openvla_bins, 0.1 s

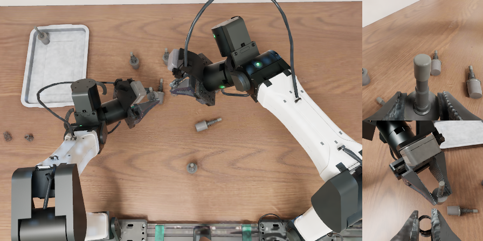R -12 -76 706, -80 17 58, 8 -93 37, 14. L -80 -65 819, 82 -37 44, 51 82 -27, 26. Camera 888, -2 -32 -95

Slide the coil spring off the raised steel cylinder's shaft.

121 124 134 108 129 138 0 108 118 132 128 122 113 0
